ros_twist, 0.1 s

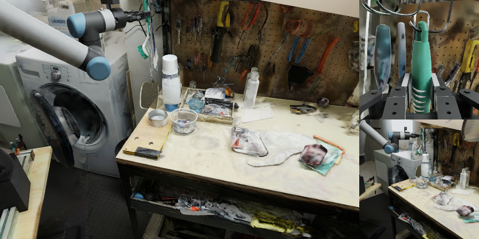R 658 232 420, 94 34 -1, 34 -93 13, 19. Camera 391 -807 668, 30 75 -59, 93 -37 0

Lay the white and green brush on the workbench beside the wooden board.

twist: {linear: {x: 0.000, y: 0.000, z: 0.000}, angular: {x: 0.00, y: 0.00, z: 0.00}}
gripper: {position: 0.000}
